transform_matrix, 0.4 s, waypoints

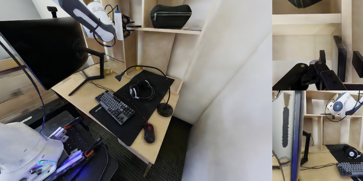R 810 79 497, 96 -29 2, 2 2 -100, 44. Camera 160 -417 554, 62 44 -65, 58 -81 0
matrix: -0.293 0.023 0.956 0.810 -0.956 0.022 -0.294 0.079 -0.028 -0.999 0.016 0.497; gripper: 0.044

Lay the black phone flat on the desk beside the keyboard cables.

matrix: -0.282 -0.001 0.960 0.817 -0.960 -0.001 -0.282 0.080 0.001 -1.000 -0.001 0.495; gripper: 0.028
